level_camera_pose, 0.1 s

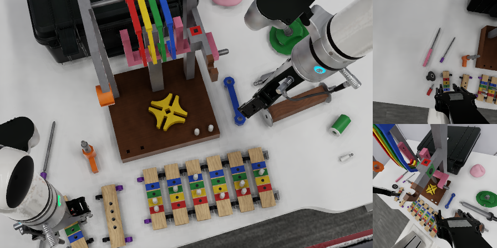R 111 701 298, -34 94 6, 64 19 75, 61. L -184 785 117, 0 100 0, 89 0 45, 42. Camera 822, 0 94 34, 100 0 0
R528675324466594506564519575061 L454696279500600500589500545042

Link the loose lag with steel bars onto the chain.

L454698279500600500589500545041
